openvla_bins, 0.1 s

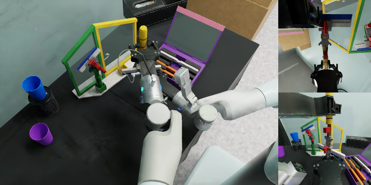R 27 -65 858, -74 -58 33, 67 -63 40, 0. L 12 -159 742, -14 -89 43, -99 12 -8, 22. Camera 840, 0 -52 -86

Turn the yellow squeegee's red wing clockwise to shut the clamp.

132 128 123 128 124 118 0 128 128 128 128 128 128 0
